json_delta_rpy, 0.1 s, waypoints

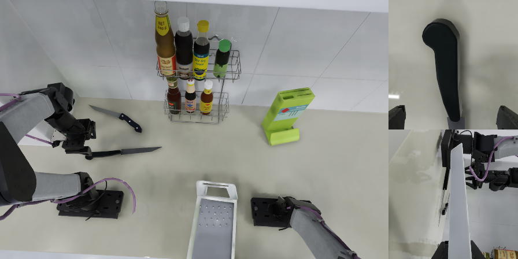R -162 -107 92, 40 91 -10, -1 12 99, 10. L 177 349 81, -1 -9 -100, 100 8 -2, 61. Camera -110 -12 716, 51 0 -86, 4 -100 3

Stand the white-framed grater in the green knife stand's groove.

{"right": {"position": {"x": 0.4, "y": -0.3, "z": -0.5}, "rotation": {"roll": -0.1, "pitch": 0.5, "yaw": -0.6}, "grip": 0.00}, "left": {"position": {"x": -2.3, "y": 7.4, "z": 8.0}, "rotation": {"roll": -0.6, "pitch": -1.4, "yaw": 1.5}}}
